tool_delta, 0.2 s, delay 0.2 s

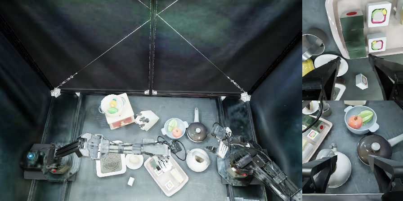R 305 1111 314, -66 70 27, 44 6 90, 59. L 36 1173 225, -13 99 -1, 49 6 -87, 48. Camera 1247, 1 90 44, 100 -2 0

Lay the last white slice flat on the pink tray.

R500500500 L450509497510484531499
